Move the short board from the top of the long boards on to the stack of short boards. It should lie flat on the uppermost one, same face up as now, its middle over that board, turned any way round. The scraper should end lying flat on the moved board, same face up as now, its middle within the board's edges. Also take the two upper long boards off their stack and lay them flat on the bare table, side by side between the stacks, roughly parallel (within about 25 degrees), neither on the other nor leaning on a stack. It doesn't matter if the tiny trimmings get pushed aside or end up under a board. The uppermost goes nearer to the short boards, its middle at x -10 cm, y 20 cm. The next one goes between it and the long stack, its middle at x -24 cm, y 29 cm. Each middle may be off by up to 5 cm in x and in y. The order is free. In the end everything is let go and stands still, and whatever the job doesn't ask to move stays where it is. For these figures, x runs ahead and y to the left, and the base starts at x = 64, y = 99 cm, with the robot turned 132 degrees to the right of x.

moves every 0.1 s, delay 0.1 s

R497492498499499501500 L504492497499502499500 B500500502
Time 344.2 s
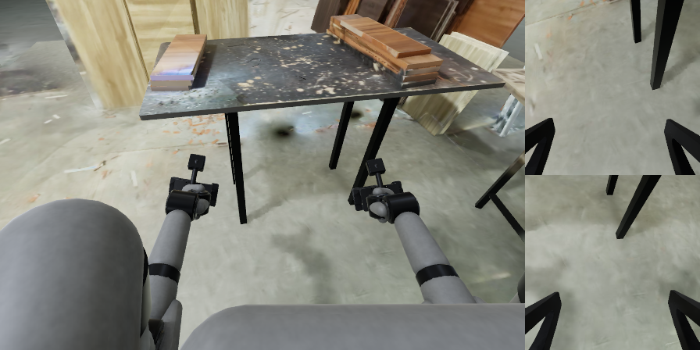C545 R587658387514566573597476502089e577604271 L448654389488564576598521498089e457604270

R493484497499498503500 L510484495498504499500
R488471495499497505491 L518471492497508498500
R485465492497496507491 L524465488496510497500
R482460489496495508487 L526458485495511497500
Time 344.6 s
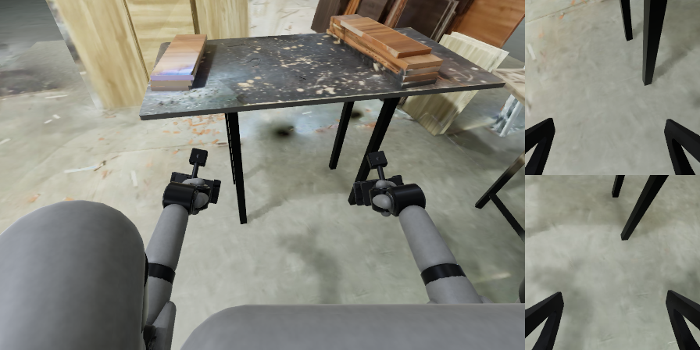C545 R583649386510568572598480506082e579604269 L453646386494567574598518491089e454603268

R482455489496494508492 L527456483494512497500
R481453489497494508487 L529454484494513497500
R481454490497494508492 L528452485495513497500
R481451491497494509487 L529449486496513497500
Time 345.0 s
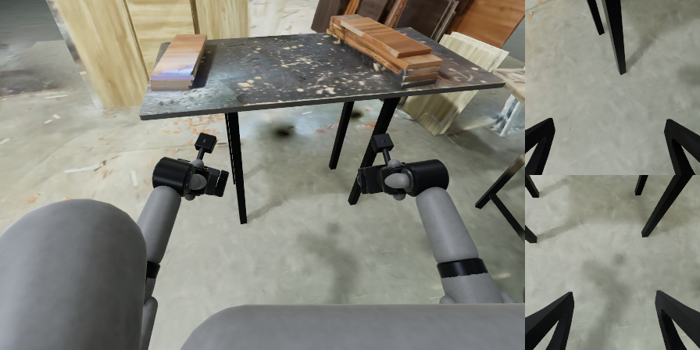C545 R576632380496573568599492514065e582603268 L463630378509574566596512474089e447600267

R481450492497494509492 L529451485495513497500
R480450492497495508487 L529451485495513497500
R478450491497494508492 L529450485495513497500
R477448492498494509487 L529449484495513496500
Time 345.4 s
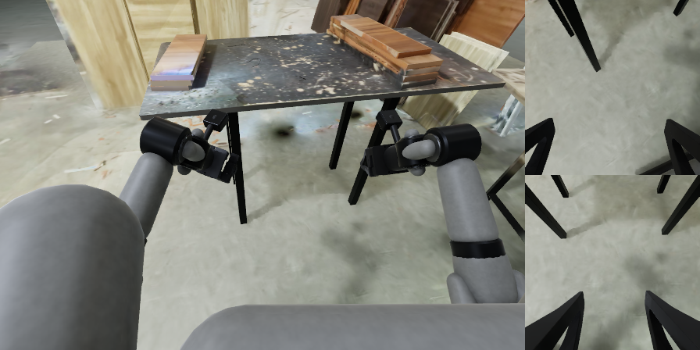C545 R569614376483576562598505521048e584599274 L475611372524579557590504457089e441593274

R483448492498495507492 L529449484495513496500
R486450490498492508487e518464508 L522449485495511499500
R493465494497498503492 L510466493498506501500
R492466495499496504500 L514465492498507499500
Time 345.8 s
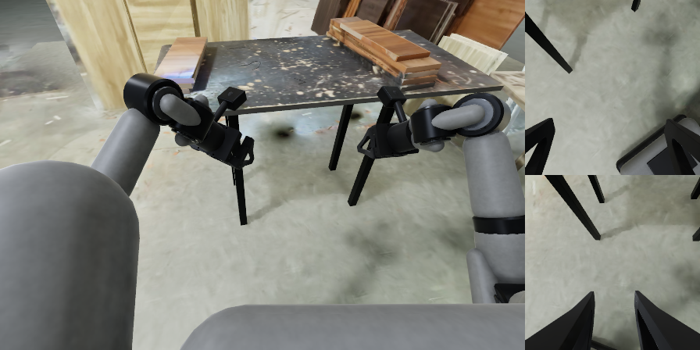C546 R562599368469574559594517529030e589593274 L487597361537581545581495442089e435582278

R491477494497498504500 L509478493497504499500
R495486496496501501500 L506485496
R493477494497498503491 L513474493498506498500e488453501
R490478493496498503492 L509478493497505499500e485449500
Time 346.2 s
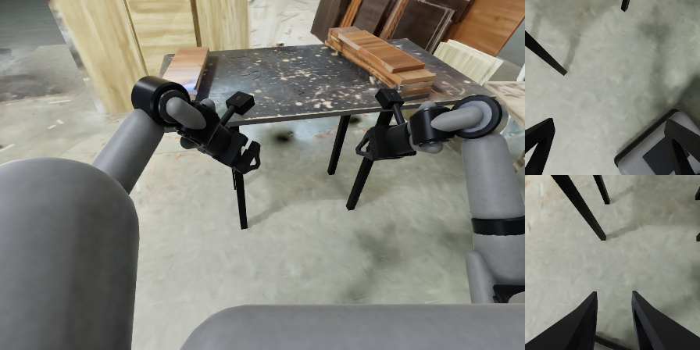C546 R559603368465575556593521531026e588595275 L490602360541582540577492437089e432580279

R489466494499496505500 L515462493498507499500
R492474495497499503500 L508472496499504500500
R488467493498495505491 L517463490497507498500
R492476493496499503491 L513474492497505498500e491451502
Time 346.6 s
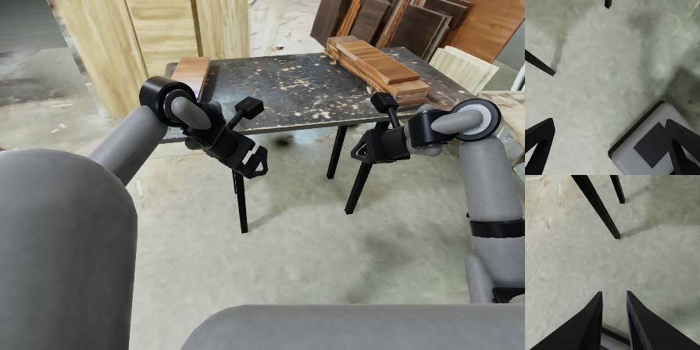C546 R553600365458574553590527533018e586593273 L493599356545583533572488431089e427570281

R488468492498496505500 L518465490497508497500e491442507
R491476493496499502500 L507473495498505499500
R489470493498496504500 L512464494498506498500
R493478495496500502500 L509477496499504499500
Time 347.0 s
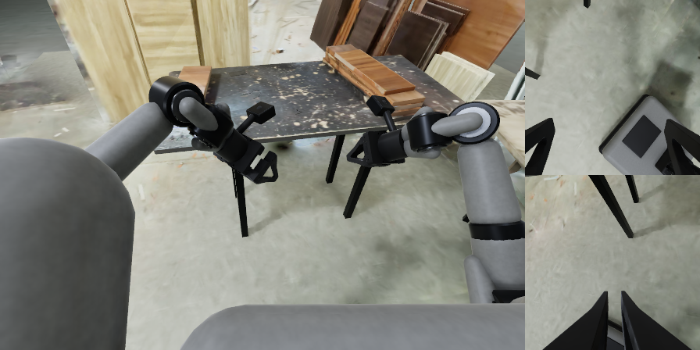C545 R550601365452573549587532537011e587594275 L500601354550583525565482426089e426565284

R490472493498497505500 L514471491497506499500e498453505
R492480494496499503500 L510476495499504499500e497454503
R491479494496499502490 L508473499500504498500
R491480494497499502490 L507476498499504499500
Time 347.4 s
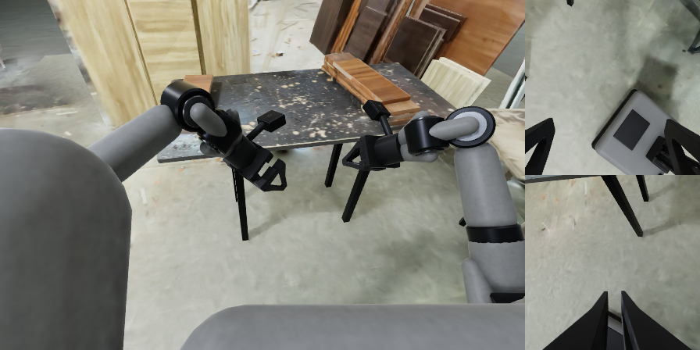C546 R547600361448572546585537537006e586592272 L504600349553583517560478423089e425559284

R494485496 L507484496499503499500
R497492498 L505487501
R499498499 L503494501
L502497501
